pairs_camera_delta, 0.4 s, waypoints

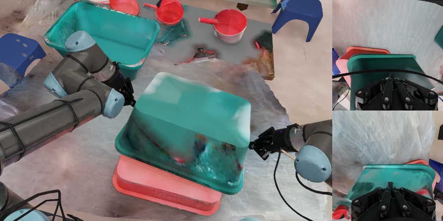R 298 123 872, -50 23 83, -53 68 -50, 1. L -120 -25 918, 42 55 73, 13 -83 55, 0. Camera 956, 9 -54 -84

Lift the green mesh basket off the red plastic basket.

R: position x=-4 y=-1 z=+0 rotation rx=+0.1 ry=+0.0 rz=+0.0 grip=-1 | L: position x=+1 y=+2 z=+1 rotation rx=-0.1 ry=-0.1 rz=+0.0
